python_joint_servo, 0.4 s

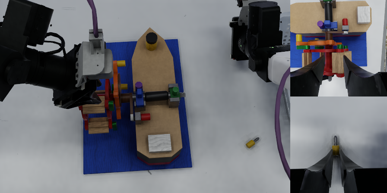R joints 9 115 69 2 1 2, 489 -230 19, 71 9 -70, 11 -99 -1, 12. L joints -21 85 76 -52 44 54, 276 95 200, 7 -78 -63, -100 -7 -3, 33. Camera 4 4 860, 37 0 -93, 2 -100 1
right.servo_j([0.159, 2.015, 1.203, 0.035, 0.024, 0.037])
right.gripper.move(0.012)
left.servo_j([-0.365, 1.482, 1.319, -0.908, 0.771, 0.945])
left.gripper.move(0.033)

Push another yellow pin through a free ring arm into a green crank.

right.servo_j([0.159, 2.015, 1.201, 0.039, 0.024, 0.037])
right.gripper.move(0.000)
left.servo_j([-0.386, 1.456, 1.274, -0.902, 0.740, 0.904])
